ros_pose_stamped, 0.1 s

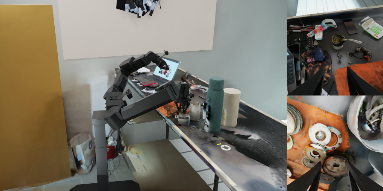R 564 -83 29, 0 1 -100, 49 -87 -1, 46. L 544 318 224, 77 0 -64, 0 -100 -1, 40. Base. Camera 77 -1732 756, 13 93 -34, 99 -13 0
right_pose: {position: {x: 0.5638, y: -0.0827, z: 0.0287}, orientation: {x: -0.967, y: -0.256, z: -0.002, w: 0.005}}
right_gripper: {position: 0.0465}
left_pose: {position: {x: 0.5441, y: 0.3181, z: 0.2236}, orientation: {x: -0.906, y: 0.000, z: -0.424, w: 0.003}}
left_gripper: {position: 0.0401}
base: {forward: 0.0000, left: 0.0000, turn_left: 0.000}

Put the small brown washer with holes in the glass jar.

right_pose: {position: {x: 0.5643, y: -0.0837, z: 0.0260}, orientation: {x: -0.967, y: -0.255, z: -0.003, w: 0.005}}
right_gripper: {position: 0.0482}
left_pose: {position: {x: 0.5440, y: 0.3179, z: 0.2236}, orientation: {x: -0.906, y: 0.001, z: -0.424, w: 0.003}}
left_gripper: {position: 0.0394}
